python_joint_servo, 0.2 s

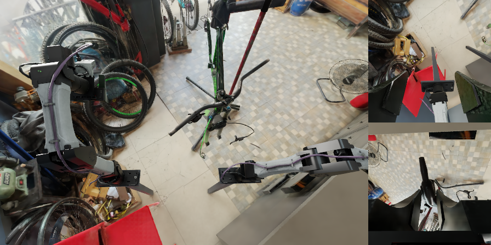R joints -96 119 116 -60 -4 60, -8 -802 1203, 3 -47 -88, -42 80 -44, 27. L joints 11 86 109 -87 6 11, 277 350 1324, 46 -2 -89, -3 -100 1, 87. Camera -138 -6 1908, 45 -3 -89, -3 -100 1
right.servo_j([-1.679, 2.075, 2.033, -1.044, -0.077, 1.048])
right.gripper.move(0.027)
left.servo_j([0.187, 1.500, 1.903, -1.514, 0.107, 0.190])
left.gripper.move(0.087)

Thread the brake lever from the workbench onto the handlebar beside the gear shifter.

right.servo_j([-1.609, 1.945, 1.968, -1.080, -0.064, 1.046])
right.gripper.move(0.000)
